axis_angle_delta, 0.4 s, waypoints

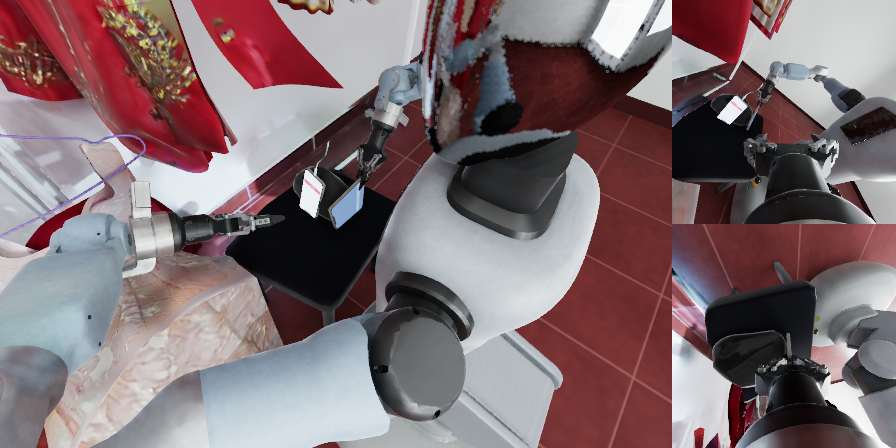R 334 -282 525, -5 71 -71, -96 16 22, 9. L 335 52 744, -43 -83 -37, -75 10 66, 102. Camera -5 327 1297, 33 -48 -81, -83 -56 -1

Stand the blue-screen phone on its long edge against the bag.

right position: 0.4 -0.2 -0.6; rotation: -0.32 0.92 -0.21 0.2; gripper: 0.0
left position: 0.0 0.0 0.0; rotation: 0.60 -0.44 -0.67 0.1; gripper: 10.4
